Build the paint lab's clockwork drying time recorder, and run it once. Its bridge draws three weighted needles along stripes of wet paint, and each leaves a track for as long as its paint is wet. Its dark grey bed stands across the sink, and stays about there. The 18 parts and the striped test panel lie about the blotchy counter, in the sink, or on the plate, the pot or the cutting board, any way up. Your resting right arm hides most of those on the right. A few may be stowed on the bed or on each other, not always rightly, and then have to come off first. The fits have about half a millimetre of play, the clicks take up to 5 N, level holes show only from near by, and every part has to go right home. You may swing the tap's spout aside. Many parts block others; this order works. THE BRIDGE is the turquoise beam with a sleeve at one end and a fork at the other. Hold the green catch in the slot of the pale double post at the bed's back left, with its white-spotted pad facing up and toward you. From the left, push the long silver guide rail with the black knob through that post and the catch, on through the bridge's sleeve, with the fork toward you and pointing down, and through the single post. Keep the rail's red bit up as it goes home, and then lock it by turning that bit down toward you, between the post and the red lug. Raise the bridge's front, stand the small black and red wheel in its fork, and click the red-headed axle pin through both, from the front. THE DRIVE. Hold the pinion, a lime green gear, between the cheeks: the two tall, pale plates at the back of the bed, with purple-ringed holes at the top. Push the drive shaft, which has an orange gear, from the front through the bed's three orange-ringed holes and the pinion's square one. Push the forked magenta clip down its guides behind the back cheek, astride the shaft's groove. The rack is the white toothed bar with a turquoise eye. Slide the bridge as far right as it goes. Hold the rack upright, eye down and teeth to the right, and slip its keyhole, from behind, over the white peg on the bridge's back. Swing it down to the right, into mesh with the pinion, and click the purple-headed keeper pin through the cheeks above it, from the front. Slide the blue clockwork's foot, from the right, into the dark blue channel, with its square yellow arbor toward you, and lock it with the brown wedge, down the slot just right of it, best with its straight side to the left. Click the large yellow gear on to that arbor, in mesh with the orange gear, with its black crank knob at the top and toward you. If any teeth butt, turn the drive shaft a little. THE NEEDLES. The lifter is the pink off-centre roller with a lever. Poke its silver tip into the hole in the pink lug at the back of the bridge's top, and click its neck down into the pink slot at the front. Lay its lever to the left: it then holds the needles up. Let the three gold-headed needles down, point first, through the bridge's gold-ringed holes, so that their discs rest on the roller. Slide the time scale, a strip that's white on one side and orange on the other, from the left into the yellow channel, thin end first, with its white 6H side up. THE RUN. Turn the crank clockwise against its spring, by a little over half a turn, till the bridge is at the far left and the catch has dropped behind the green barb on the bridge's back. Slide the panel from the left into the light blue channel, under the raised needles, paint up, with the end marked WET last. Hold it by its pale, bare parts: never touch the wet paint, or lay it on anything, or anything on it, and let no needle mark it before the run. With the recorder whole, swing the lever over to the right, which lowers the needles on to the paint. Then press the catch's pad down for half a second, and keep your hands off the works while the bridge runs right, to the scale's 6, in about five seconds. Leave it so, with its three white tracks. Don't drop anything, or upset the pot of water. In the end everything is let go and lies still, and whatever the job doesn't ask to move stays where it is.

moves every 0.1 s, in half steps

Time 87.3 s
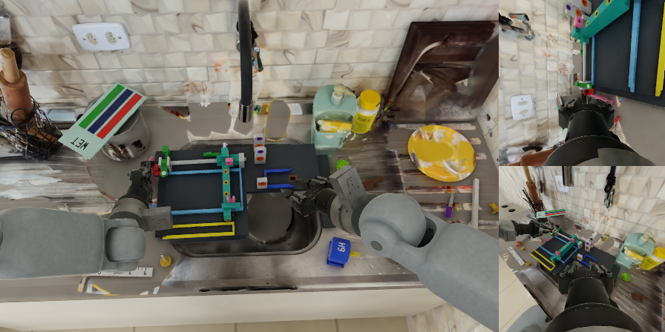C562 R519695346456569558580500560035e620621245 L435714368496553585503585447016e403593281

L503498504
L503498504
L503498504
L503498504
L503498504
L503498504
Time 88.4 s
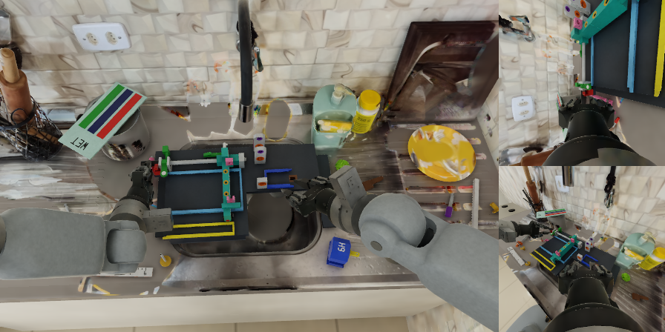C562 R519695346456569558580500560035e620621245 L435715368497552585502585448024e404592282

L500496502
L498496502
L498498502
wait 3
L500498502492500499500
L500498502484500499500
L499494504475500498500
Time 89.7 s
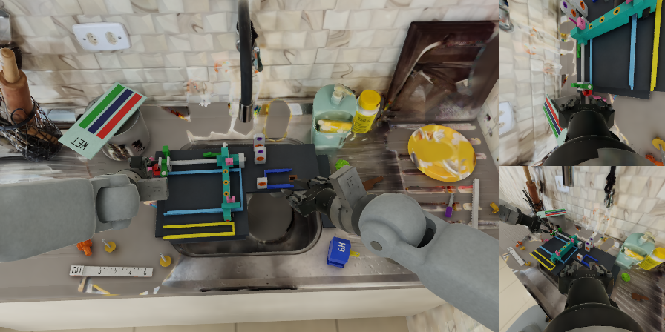C562 R519695346456569558580500560035e620621245 L436715367499578563504563422024e405583274

L497496507467498500500
L497496507473500499500
L497498507479500498500e491510508
L497498507490498500500e487510506
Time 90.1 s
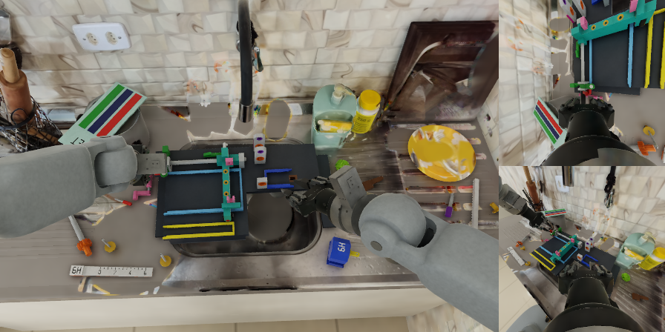C562 R519695346456569558580500560035e620621245 L436714368499588548504548412024e407583275

L497500505
L500504498
L499506496
L499504496
L499504496
L499504496
L499504496
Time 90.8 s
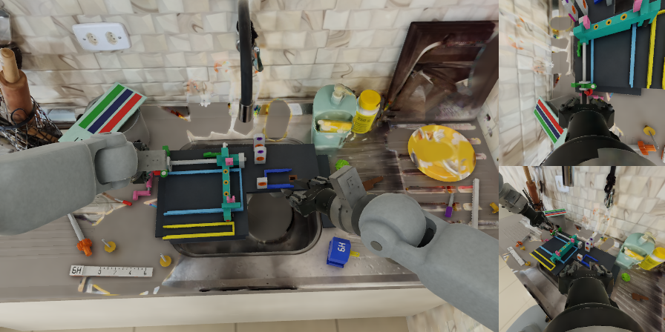C562 R519695346456569558580500560035e620621245 L435714368499588548504548412024e407584275

hold
L500502498500500500476
L500502498500500500476
L500500500500500500484
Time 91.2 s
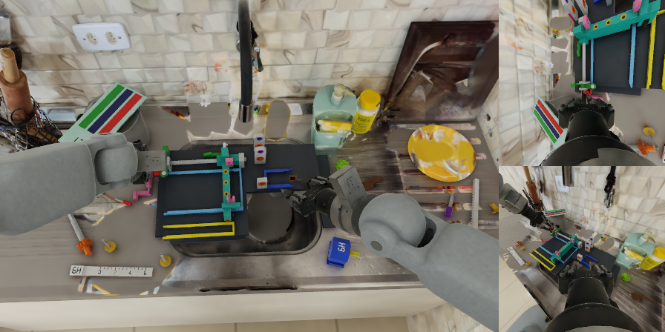C562 R519695346456569558580500560035e620621245 L435714368499588547504547412017e406584275

L500500500500500500484
L500500500500500500484
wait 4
L500500500508500501490
L500500500514500502490
L500502498517498503490
L500502498519498503490
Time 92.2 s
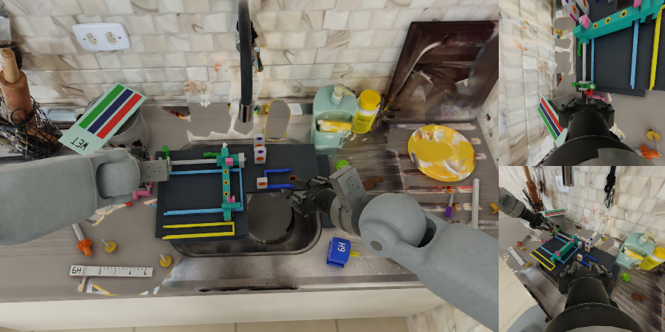C562 R519695346456569558580500560035e620621245 L435714368497583556505556417017e405584275

L500502500521500502490
L500502500520500500490
L502502500520500500490
L502502500518500501490
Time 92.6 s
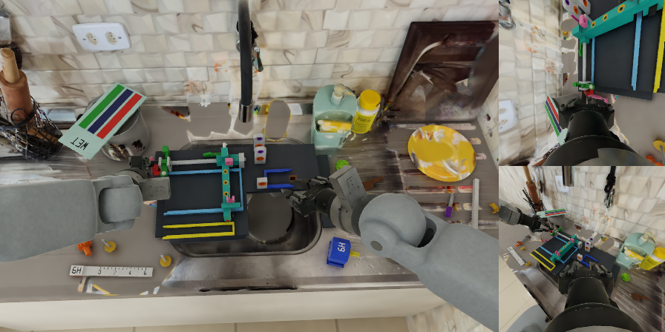C562 R519695346456569558580500560035e620621245 L435714368496573568505568427017e403586275

L502502500519500503490e510508510
L502502500521500502490e515508514
L502502500521502502490
L502502500520502500490
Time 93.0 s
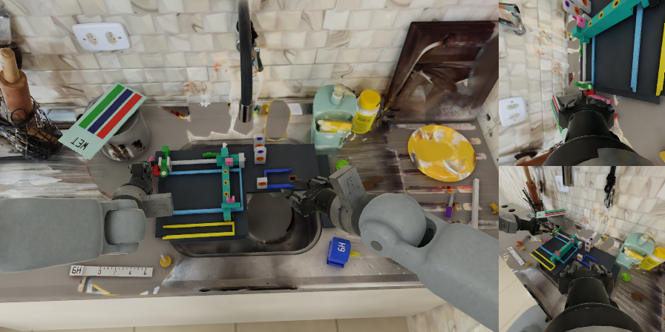C562 R519695346456569558580500560035e620621245 L435714368495562578504578438017e404588278

L502502502520502500490
L502502502518500501490
L500500502518500501490e510522523
L500500502516500501490
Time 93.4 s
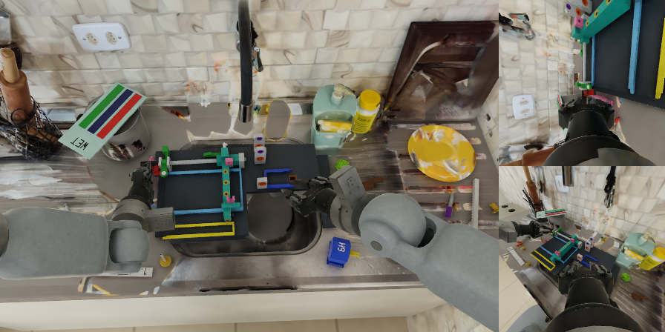C562 R519695346456569558580500560035e620621245 L435714368495551586503586449017e404593282

L500500502510500500490
hold
hold
hold
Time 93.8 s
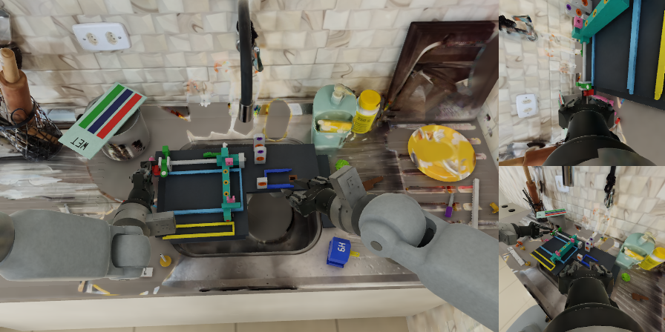C562 R519695346456569558580500560035e620621245 L435714368495548587503588452017e405595284

hold
L502500502500500500518
L502500500500500500518
L502500500500500500515
L502498502500500500505
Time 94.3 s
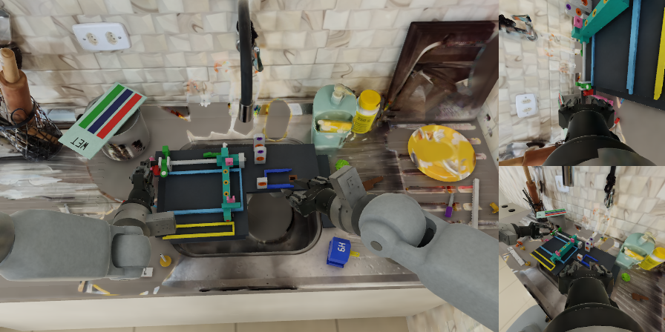C562 R519695346456569558580500560035e620621245 L435715368495549587503587452033e405595284

hold
hold
L503492491
L501488482
L503478461
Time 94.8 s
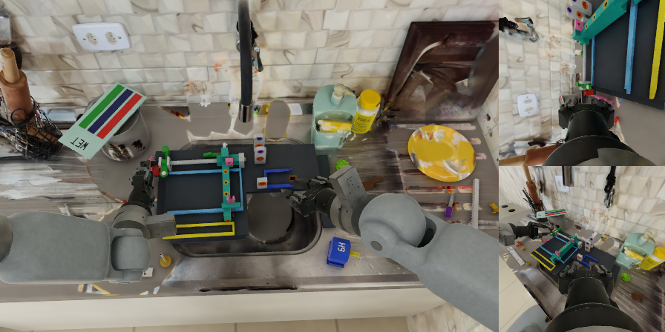C562 R519695346456569558580500560035e620621245 L436713366495548587503588452033e405593282

L502470445
L486490454490514522500
L468514467479528544500e554444470
L461514485479534552500e572444471
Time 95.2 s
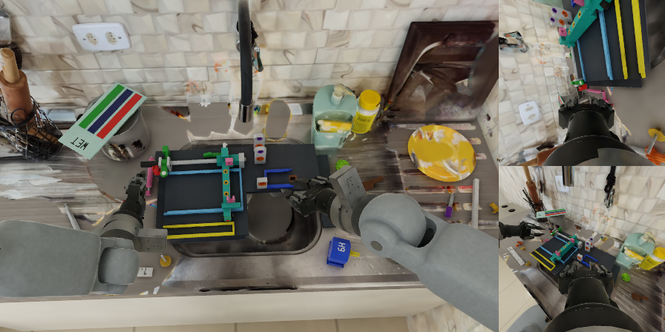C562 R519695346456569558580500560035e620621245 L433713358497556583479581445033e410585277

L470508491479536552500
L473504495480538550500
L478500500482540548500e544470474
L475500498482540548500e528478477
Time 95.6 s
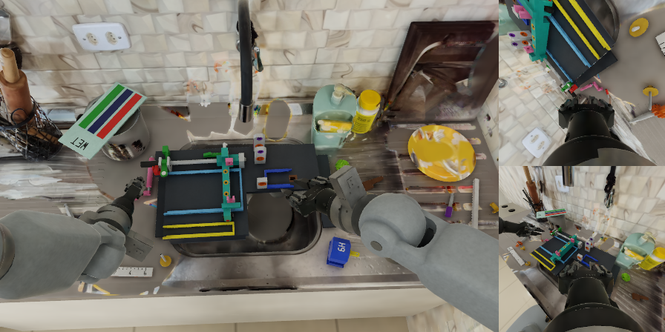C562 R519695346456569558580500560035e620621245 L429715355498567574436556447033e424577272

L480500500482542546500
L482500501481544544500
L480498501481546542500e516488485
L482498503481548540500e490490488
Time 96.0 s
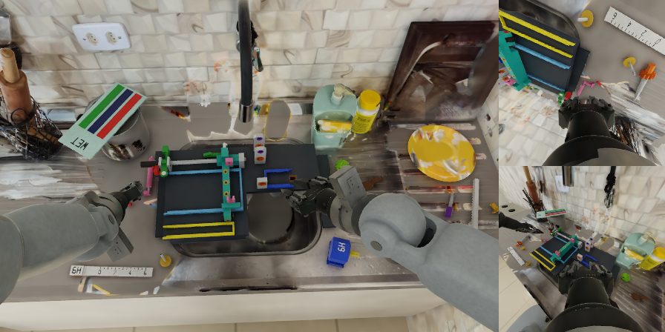C562 R519695346456569558580500560035e620621245 L426716354499578563408524470033e431574269

L485498505482548538500
L485498505484550535500
L484498503484550533500e491496495
L484498503483552531500e483498497
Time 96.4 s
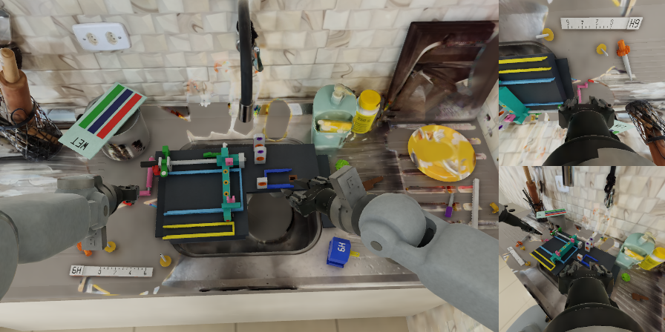C562 R519695346456569558580500560035e620621245 L424717353500586551400496507033e431573268

L489496504483554529500
L487496504484556527500
L487498504484556527500e479504506
L486502502484556525500e461506509
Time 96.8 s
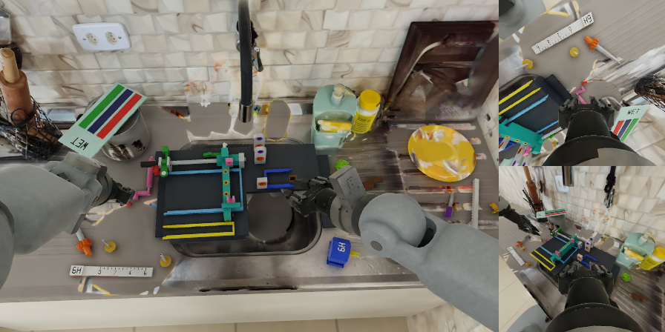C562 R519695346456569558580500560035e620621245 L421717353501592539415480549033e429574268

L495500507483558519500
L495500505483558517500
L487498506485558517500e470512513
L489498506486560515500e454514514
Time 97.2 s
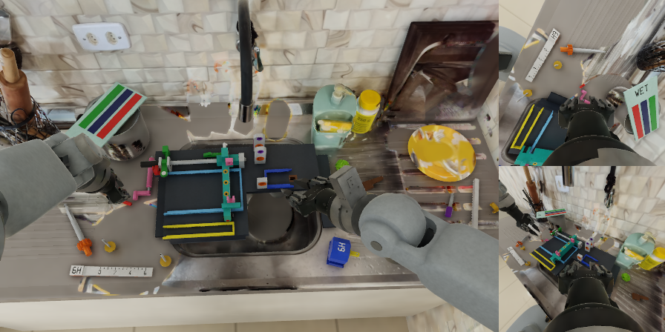C562 R519695346456569558580500560035e620621245 L420718352503597525449480584033e425576271

L495500505486560511500
L499500504485562509500
L491500506485562509500e465524520
L489500506485562507500e451526521
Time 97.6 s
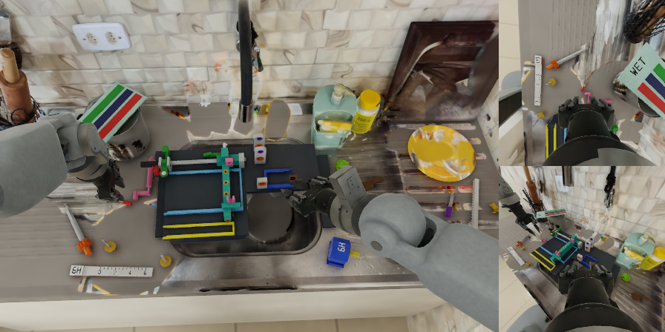C562 R519695346456569558580500560035e620621245 L419719351504599510494490599033e419581275

L497498509486560502500
L497498509489552504500
L495498507490542504500e468524516
L499500504494528503500e457520508
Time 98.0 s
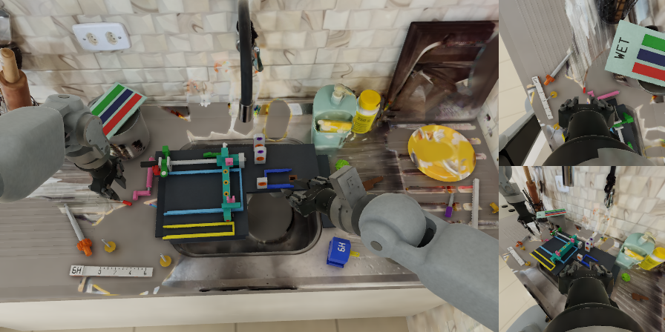C562 R519695346456569558580500560035e620621245 L419719351503600500529499596033e414586279

L501498506498516498500
L502498502498508498500
Le488504500
Le487502498
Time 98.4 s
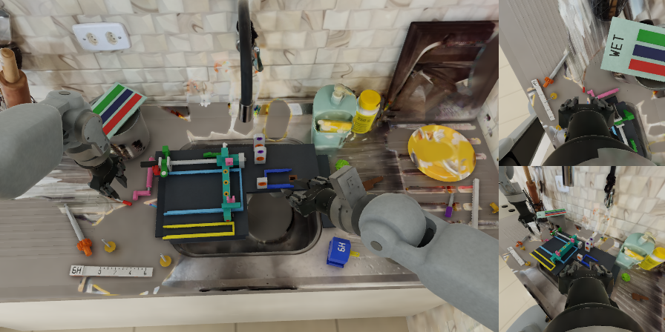C562 R519695346456569558580500560035e620621245 L419719351503600499534500594033e411587280

hold
hold
hold
hold
L496516501500500500483
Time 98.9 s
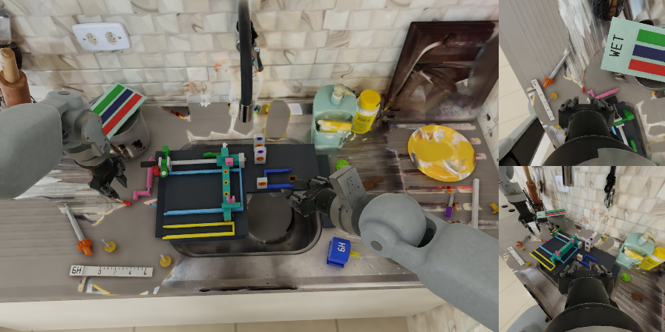C562 R519695346456569558580500560035e620621245 L419719352503600499534500594031e410588280

L496530501500502500483
L496544499500502500488
L496546501e470530515
L494544499e466530512
